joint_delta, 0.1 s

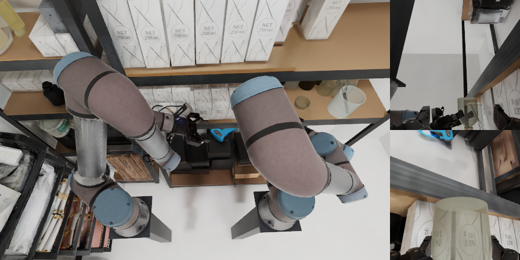R joints 9 -112 155 -87 -34 -141, 363 -334 52, 76 53 -38, -57 82 0, 79. L joints 50 -63 145 -226 -133 27, 320 -37 56, 0 -90 -43, 100 0 -1, 87. Camera -147 26 876, 50 0 -86, -4 -100 -2

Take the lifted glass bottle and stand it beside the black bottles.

R663525489540461438481 L500500499501500500500
